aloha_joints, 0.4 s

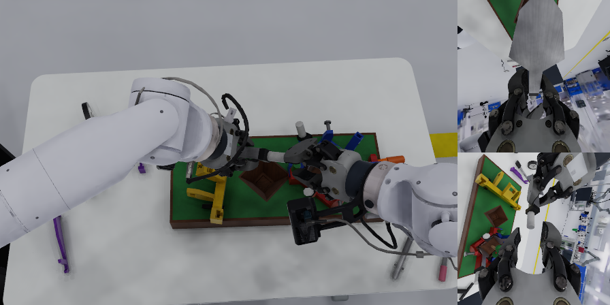R joints 7 -27 -12 -130 -63 -18 26, 410 -56 330, 53 66 -54, 57 20 80, 37. L joints -11 -52 12 -98 -162 39 40, 448 21 291, 15 -51 -85, 95 -17 28, 23. Camera 139 72 1019, 39 -2 -92, -6 -100 0
[-0.197, -0.908, 0.202, -1.703, -2.833, 0.676, 0.703, 0.21, 0.120, -0.476, -0.203, -2.274, -1.095, -0.313, 0.448, 0.34]

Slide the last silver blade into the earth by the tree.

[-0.197, -0.908, 0.202, -1.703, -2.833, 0.676, 0.703, 0.00, 0.102, -0.512, -0.212, -2.244, -1.115, -0.296, 0.438, 0.34]
